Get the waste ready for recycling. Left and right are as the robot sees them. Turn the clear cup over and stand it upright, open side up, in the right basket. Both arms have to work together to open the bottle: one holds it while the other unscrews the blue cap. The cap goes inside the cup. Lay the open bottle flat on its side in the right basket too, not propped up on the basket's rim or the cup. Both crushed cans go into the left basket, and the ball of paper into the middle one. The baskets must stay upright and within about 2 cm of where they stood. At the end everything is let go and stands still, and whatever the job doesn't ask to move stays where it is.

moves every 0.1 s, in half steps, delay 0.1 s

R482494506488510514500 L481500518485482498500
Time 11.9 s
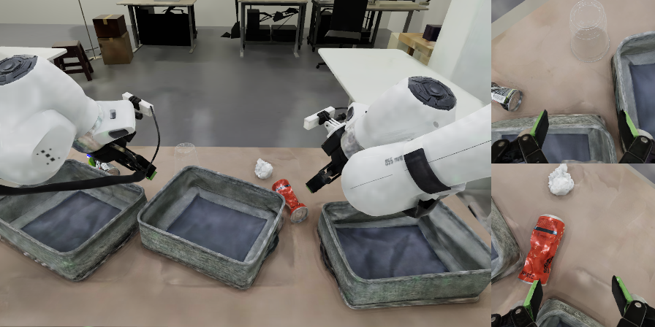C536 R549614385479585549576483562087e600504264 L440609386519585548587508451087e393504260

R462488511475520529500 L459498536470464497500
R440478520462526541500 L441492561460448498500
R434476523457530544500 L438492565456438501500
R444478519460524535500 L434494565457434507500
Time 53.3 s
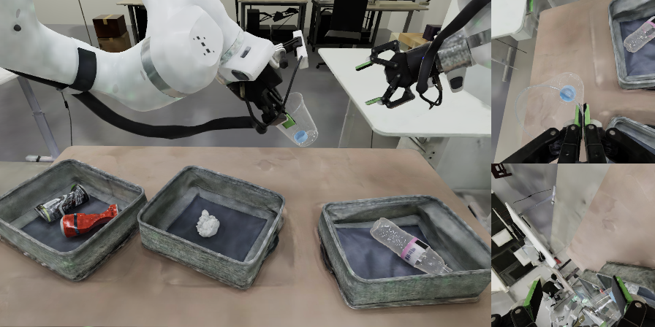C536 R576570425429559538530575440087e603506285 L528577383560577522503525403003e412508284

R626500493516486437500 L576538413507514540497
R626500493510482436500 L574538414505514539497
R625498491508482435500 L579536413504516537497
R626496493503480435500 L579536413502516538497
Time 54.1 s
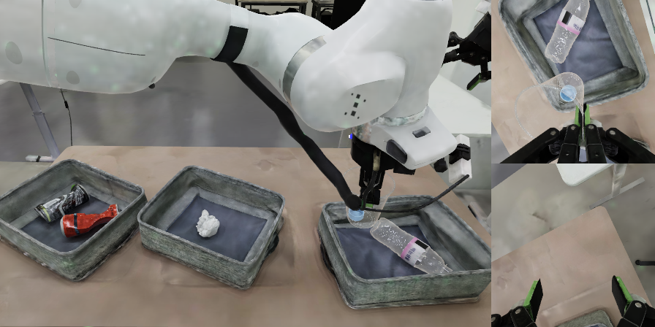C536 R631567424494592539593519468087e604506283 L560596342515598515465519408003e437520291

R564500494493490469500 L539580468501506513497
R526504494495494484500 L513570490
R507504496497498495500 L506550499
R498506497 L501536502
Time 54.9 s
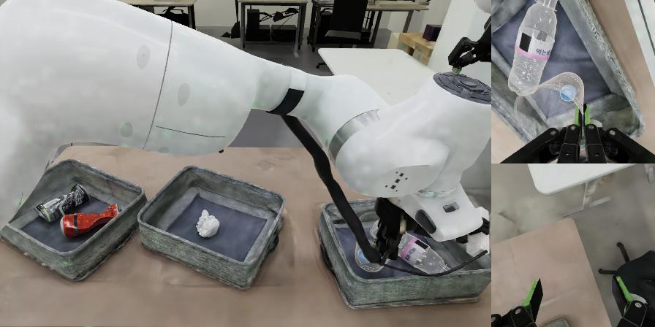C536 R643566424510593536597500474087e605506284 L567617336506599514459516410003e449531293

hold
hold
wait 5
L500498500500500500523
L502498499500500500523
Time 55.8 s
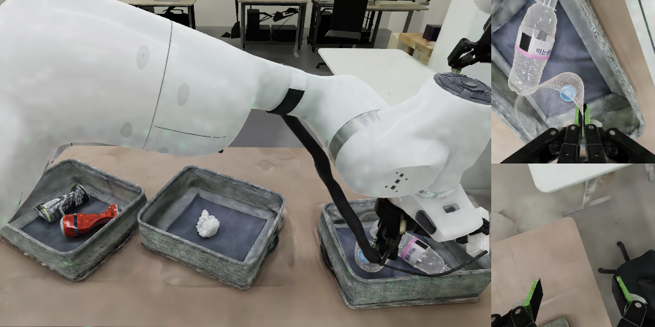C536 R642567424509593536597500474087e605506284 L567617336506599514459516410004e449531293

L501480497500500500521
L498462497500500500511
L491448493500500500540
L488450491498500501540
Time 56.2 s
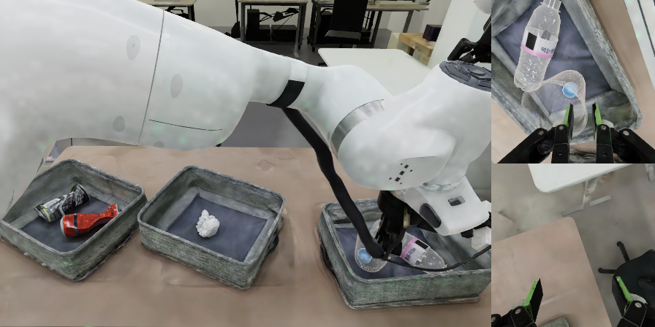C536 R642567424509593536597500474087e605506284 L566610335507599515460517410026e448529292

L476444487498500501540
L462432483497502499540
L448418480497502499540
L444420480498500501533
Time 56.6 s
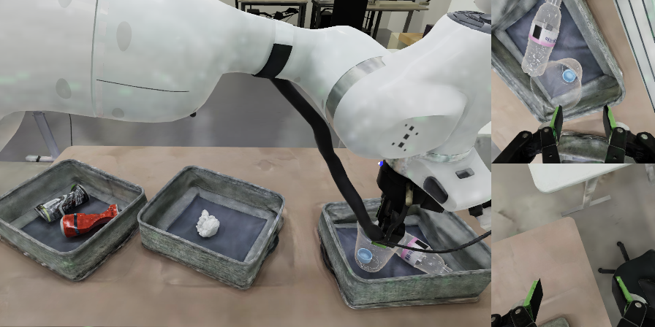C536 R642567424509593536597500474087e605506284 L561598333507599515460516410059e443523289

L460444484498500501524
L476464487497502499514
L490488494497502499505
L496498498
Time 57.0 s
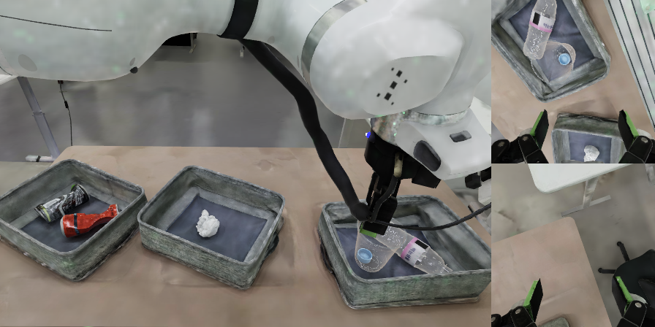C536 R642567424509593536597500474087e605506284 L553587330507599515460516410087e435517286

L501502497
hold
hold
hold
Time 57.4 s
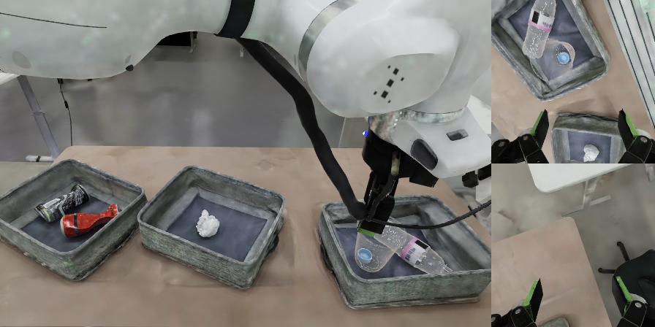C536 R642567424510593536597500474087e605506284 L553587330507599515460516410087e434516285

hold
hold
hold
hold
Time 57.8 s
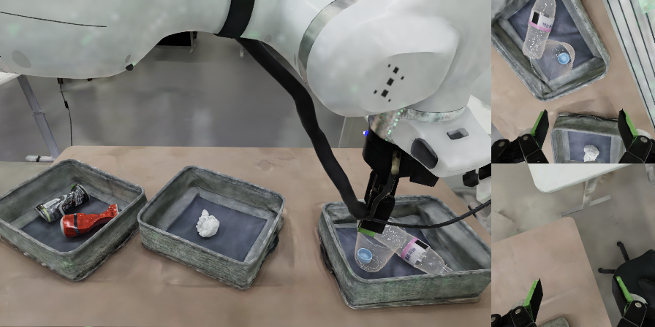C536 R642567424510593536597500474087e605506284 L553586330507599514459516410087e434517285

hold
hold
hold
hold
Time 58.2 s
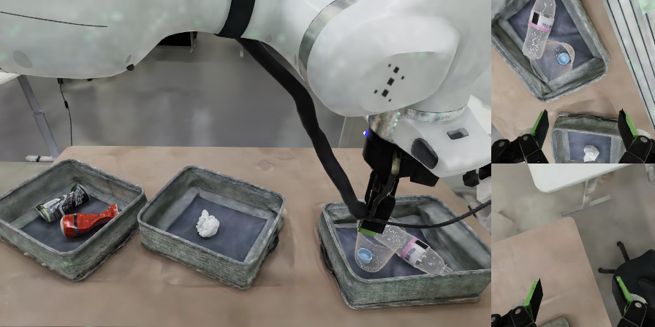C536 R642567424510593536597500474087e605506284 L553586330507599514459516410087e434517286

hold
hold
hold
hold
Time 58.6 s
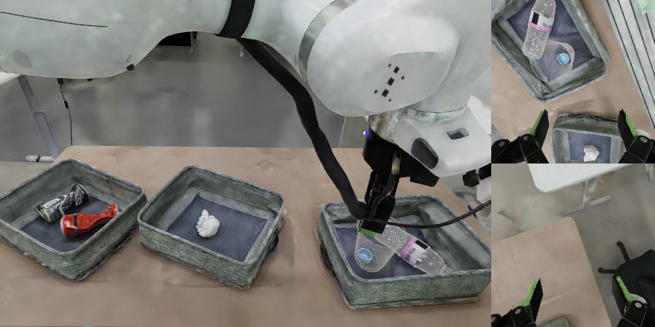C536 R642567424510593536597500474087e605506284 L553586330507599514459516410087e434517286

done
